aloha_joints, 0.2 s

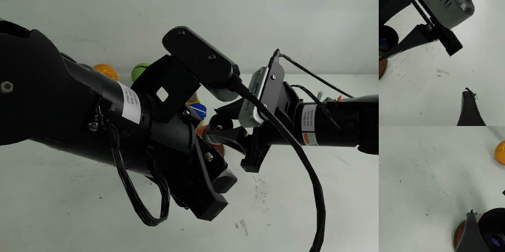R joints 18 99 -61 -88 -36 46, 389 -29 194, 46 78 -42, 88 -35 31, 37. L joints -48 77 -73 -10 48 18, 235 -1 274, 33 -59 -74, -88 -48 -1, 42. Camera 18 28 527, 74 -2 -67, -1 -100 1
[-0.829, 1.342, -1.271, -0.179, 0.837, 0.310, 0.42, 0.322, 1.736, -1.056, -1.528, -0.637, 0.807, 0.37]

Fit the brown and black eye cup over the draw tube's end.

[-0.829, 1.342, -1.271, -0.179, 0.837, 0.310, 0.42, 0.320, 1.739, -1.057, -1.537, -0.634, 0.808, 0.00]
